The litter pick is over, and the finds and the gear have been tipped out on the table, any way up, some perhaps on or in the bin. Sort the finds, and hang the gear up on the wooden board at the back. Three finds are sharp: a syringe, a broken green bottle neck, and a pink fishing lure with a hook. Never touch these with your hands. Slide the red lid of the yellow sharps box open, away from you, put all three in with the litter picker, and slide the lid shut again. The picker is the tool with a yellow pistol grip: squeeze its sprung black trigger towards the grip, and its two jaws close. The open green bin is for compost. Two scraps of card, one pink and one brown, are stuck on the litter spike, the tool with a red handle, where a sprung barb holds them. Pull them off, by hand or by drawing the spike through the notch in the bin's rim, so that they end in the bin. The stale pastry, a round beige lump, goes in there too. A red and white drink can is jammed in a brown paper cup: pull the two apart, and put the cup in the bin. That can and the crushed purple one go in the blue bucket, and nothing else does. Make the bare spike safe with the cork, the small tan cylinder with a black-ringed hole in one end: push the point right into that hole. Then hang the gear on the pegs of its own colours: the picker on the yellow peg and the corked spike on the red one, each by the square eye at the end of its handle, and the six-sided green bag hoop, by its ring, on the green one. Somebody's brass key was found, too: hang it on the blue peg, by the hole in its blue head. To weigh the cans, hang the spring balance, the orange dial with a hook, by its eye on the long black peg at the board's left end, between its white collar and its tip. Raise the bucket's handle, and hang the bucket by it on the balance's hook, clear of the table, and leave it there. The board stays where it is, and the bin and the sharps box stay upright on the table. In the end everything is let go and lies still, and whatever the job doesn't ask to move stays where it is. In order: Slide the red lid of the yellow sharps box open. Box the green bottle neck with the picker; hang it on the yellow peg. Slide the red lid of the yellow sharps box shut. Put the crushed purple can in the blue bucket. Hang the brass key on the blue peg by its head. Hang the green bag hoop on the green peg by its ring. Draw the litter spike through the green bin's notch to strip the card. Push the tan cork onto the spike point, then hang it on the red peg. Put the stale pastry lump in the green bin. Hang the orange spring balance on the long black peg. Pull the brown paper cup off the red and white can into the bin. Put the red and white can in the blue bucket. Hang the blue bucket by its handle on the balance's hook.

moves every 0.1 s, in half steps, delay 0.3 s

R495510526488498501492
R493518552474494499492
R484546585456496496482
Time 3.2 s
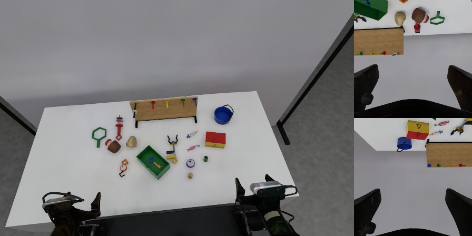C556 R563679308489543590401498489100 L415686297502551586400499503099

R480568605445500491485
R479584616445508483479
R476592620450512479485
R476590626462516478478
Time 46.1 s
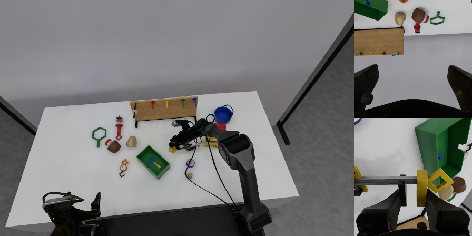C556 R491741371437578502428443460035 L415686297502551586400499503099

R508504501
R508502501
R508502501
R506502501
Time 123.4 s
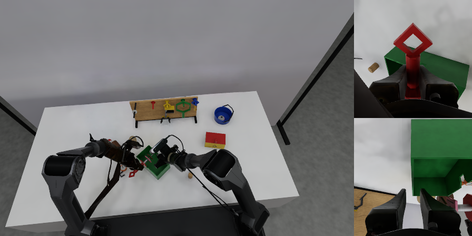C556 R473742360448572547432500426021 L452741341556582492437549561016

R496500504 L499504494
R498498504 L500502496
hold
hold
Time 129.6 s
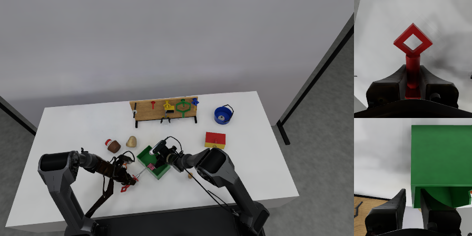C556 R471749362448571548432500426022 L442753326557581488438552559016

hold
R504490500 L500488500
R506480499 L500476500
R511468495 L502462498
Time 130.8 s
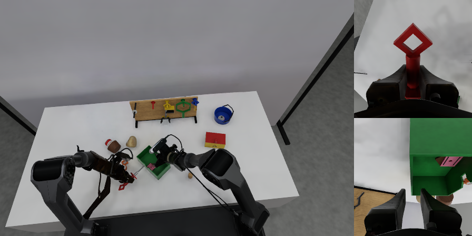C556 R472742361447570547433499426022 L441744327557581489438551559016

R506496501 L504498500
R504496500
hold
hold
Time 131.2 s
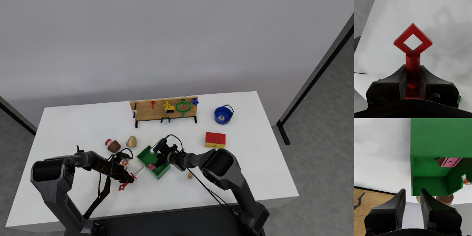C556 R472742361447571547433499426022 L442744326557581489438552559016

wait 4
R517482490501496490500
R532466479500492480500
R564452460496480459510
R586448444491472445510
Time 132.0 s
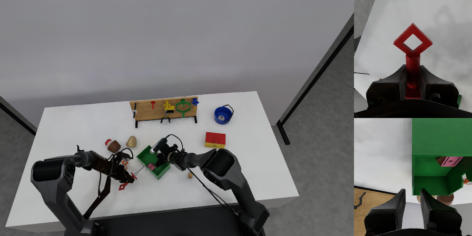C556 R473741361448571547433500426022 L442744326557581489438552559016

R605472432483464430511
R616496425478458419507
R612530426468456416508
R603544434462458418505
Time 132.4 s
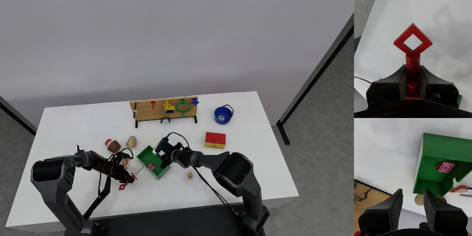C556 R485732353463585538445513417035 L442744326557581489438552559016

R588560442457460423500
R582574444453464427500
R561566456459472442500
R543552468468480459500
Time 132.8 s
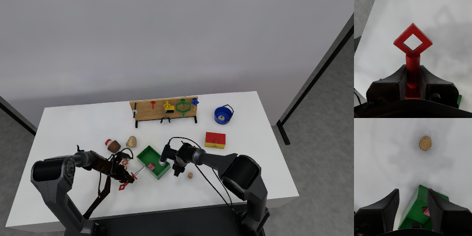C556 R502736343499599515472514405042 L442744326557581489438552559016

R522530482482488476500
R507516491491492489500
R500508496497494494500
R498506496498494496500
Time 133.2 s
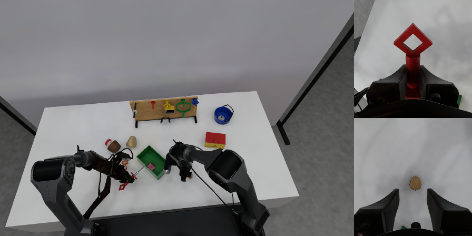C556 R511745337523597497484501401042 L442744326557581489438552559016

R498508496498496496500
R498508496
R500506498
hold
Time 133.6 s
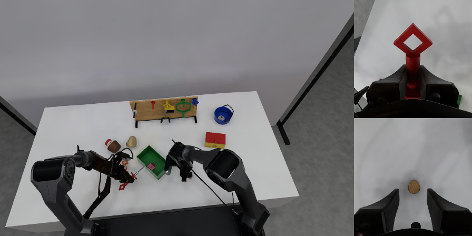C556 R511745337524597497485500401042 L442744326557581489438552559016

hold
hold
hold
R500510500
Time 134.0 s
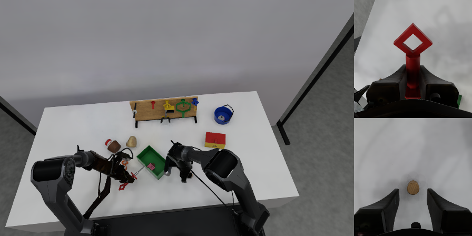C556 R511746337526597496486500401042 L442744326557581489438552559016

R502520498
R504532498
R504542500
R506546499
R506544499
R506534499
R504524500
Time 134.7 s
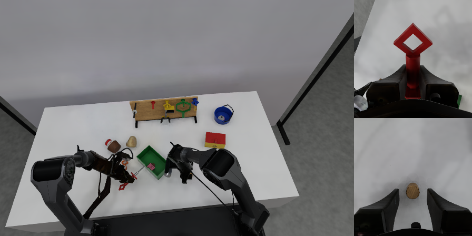C556 R511750337526596496487499401042 L442744326557581489438552559016

R502514500
R502508500
R502506498
R502506498
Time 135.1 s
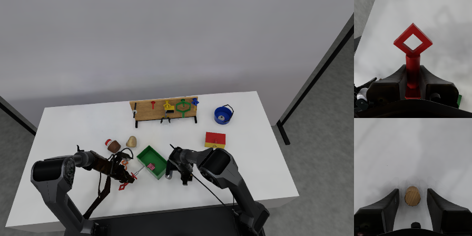C556 R512755337526596496488499401042 L442744326557581489438552559016

R502506498
R502506498
R502504498
hold
hold
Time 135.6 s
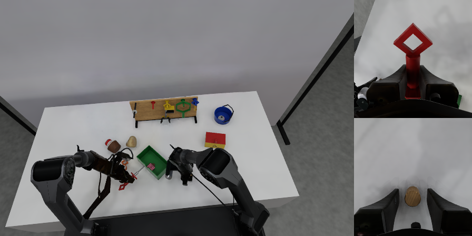C556 R512756337526597496488499401042 L442744326557581489438552559016

hold
hold
R500500500500500500468
R500500500500500500468
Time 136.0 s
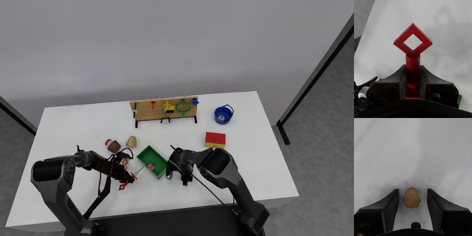C556 R512756336526597496487500401042 L442744326557581489438552559016

R500486500500500500481
R500472500500500500489
R502450500500500500489
R502432500500500500488
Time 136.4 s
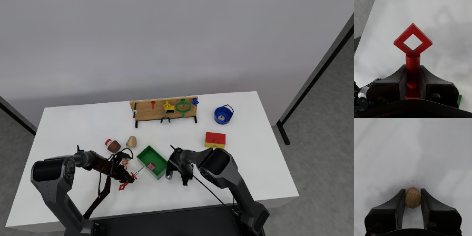C556 R512756336526597496487500401022 L442744326557581489438552559016

R502436500
R500448500
R498466502
R496478504
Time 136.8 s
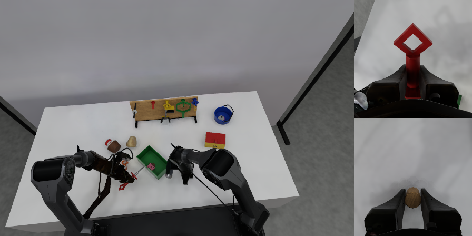C556 R512749336526596497487500401022 L442744326557581489438552559016

R496484504
R496486504
R496486504
R494486503
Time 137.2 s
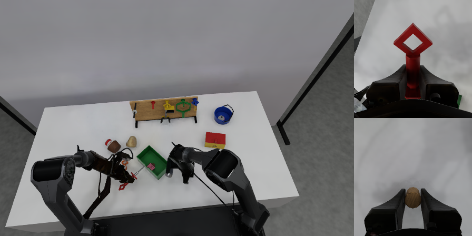C556 R513747336527596497487500401022 L442744326557581489438552559016

R496488504
R498494502
hold
hold
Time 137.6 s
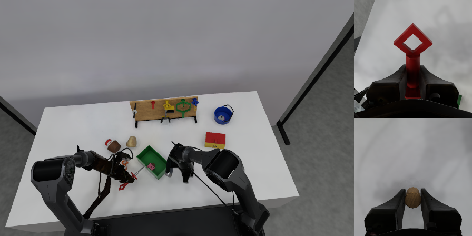C556 R512746337526596497488500401022 L442744326557581489438552559016

hold
R490496503512488505490 L500502500509510513490
R481494506523476510490 L502502498517518528490
R465492513540456522490 L502502502536530548490
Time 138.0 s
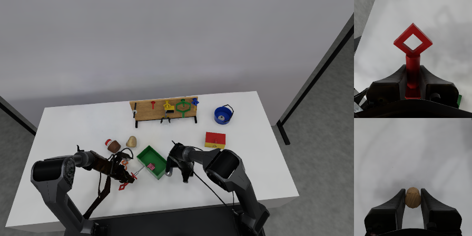C556 R512745337526597497487500401022 L442744326557581489438552559016

R450490517551440531490 L500500504548536561490
R438486522552434545490 L503498512567536559490
R428482521547430555490 L504492524579534552490
R416476518534432568490 L515484530586528526490
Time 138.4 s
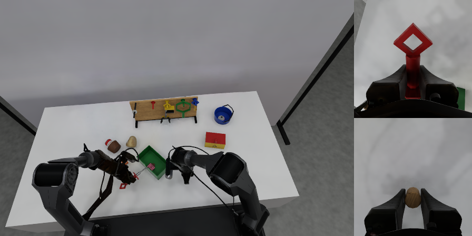C556 R509743338516597517505516401022 L444744327538592494440529575016

R408472511523432575490 L514478538579520512490
R433480506511454553490 L521476530563516496490
R432476497501454556490 L524476520544510484490
R426474495490450563490 L537476512535510473490
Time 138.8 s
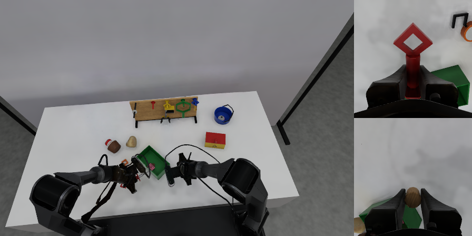C556 R498740342473590535529542414022 L446743328519594528454484587016

R419474486477440574490 L532480505522510478490
R420476478469432575490 L520484504513506485490
R428472477467430569490 L510490503507502493490
R440472476466430563490 L504492502506500497490
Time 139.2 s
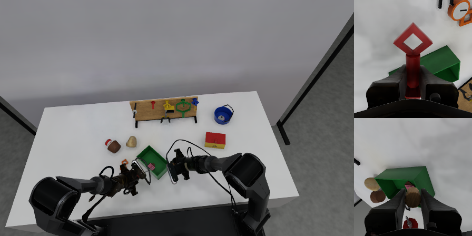C556 R487736344437574524534553422022 L449741330527586544456470585016

R463482472473442548490 L502492504506500497490
R479488472477454532490 L502492504506500497490
R491496473484472517490 L504494504
R498500476487484509490 L502494504
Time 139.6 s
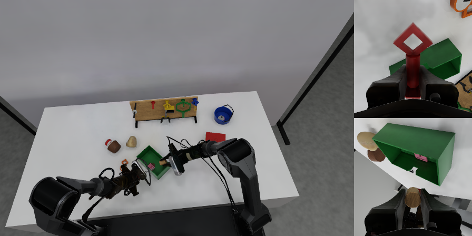C556 R476732345413547488540556428022 L450741330529585545456470585016

R500502480489492505490 L500496502
R502504482492494503490
R502504484492494501490
R502504484492496501490
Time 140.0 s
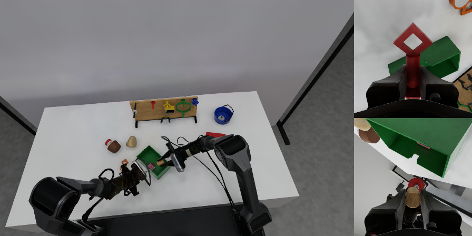C556 R474731344411541477544556430022 L450740331530583547456469584016

R501504488494496501490
R501502492
R501502494
hold
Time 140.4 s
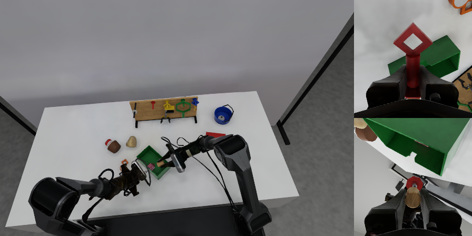C556 R475731343412540475545555429022 L450740331530583547456468584016

hold
hold
R496502498
R492502495
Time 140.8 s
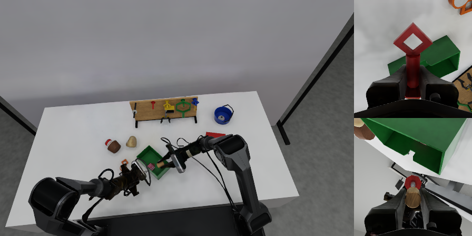C556 R475731342412539474545555429022 L450740331530583547456468584016

R487504493
R483506490498500502490
R483506492
R484504496
R488498499
R490498501
R492498501
R492496501
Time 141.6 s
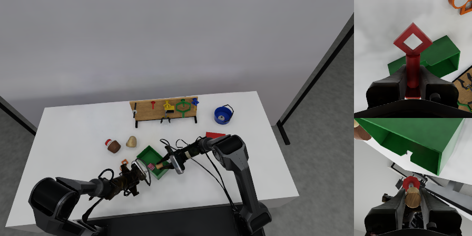C556 R473732341412539473545553428022 L450740331530583547456468584016

R492496501
R494498501
R496498502
hold
hold
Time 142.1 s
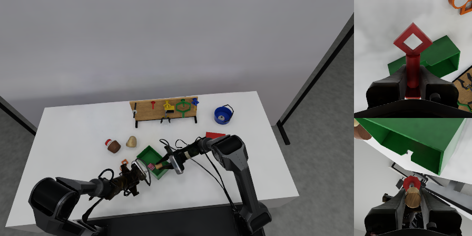C556 R472732340411538474544553428022 L450740331530583547456468584016

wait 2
R498502500
hold
R496502500
R494502499
R492502497
R490504497
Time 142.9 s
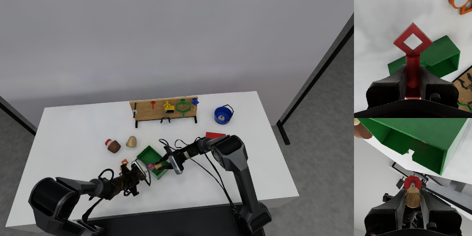C556 R472732340411538474544554428022 L450740331530583547456468584016

R486506495
R483506492
R481506492
R481506492
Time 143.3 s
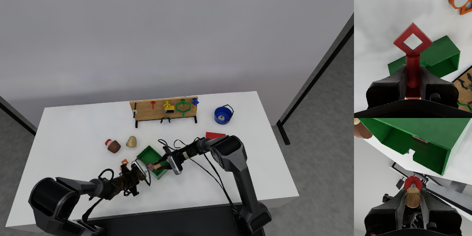C556 R471732340411538474544554429022 L450740331530583547456468584016

R481504490
R479504488 L504498502
R481502488 L508496505
R483502490 L508496505
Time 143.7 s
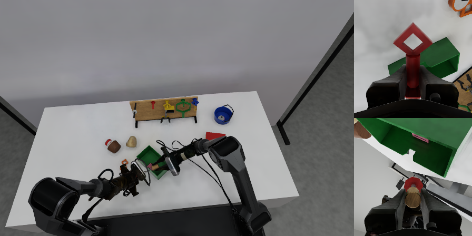C556 R468733339411539475544554428022 L449740330529584546455469584016

R491500493 L508496505
R492500495 L506496505
R492500495 L506496505
R492498495 L506496505
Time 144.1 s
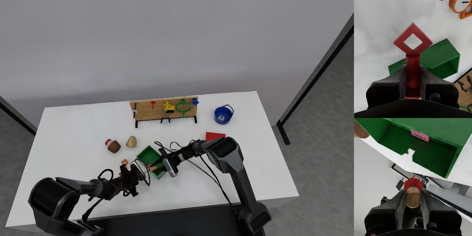C556 R466734338411539475544554428022 L449740330529584546455469584016

R498498498 L506496505
R502498502 L506498505
R506498503 L506498505
R508496503 L504498502
R506498503 L504498502
R504498500
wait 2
